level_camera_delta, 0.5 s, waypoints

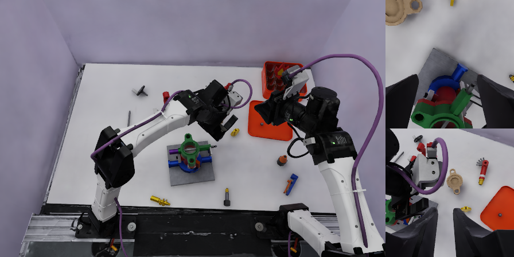R 206 626 452, -54 31 78, 84 15 52, 18. L 79 799 475, 43 84 33, 65 -3 -76, 74. Camera 965, 0 86 51, 100 0 0

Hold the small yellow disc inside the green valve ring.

R500499500500501500499 L558563539514517485499
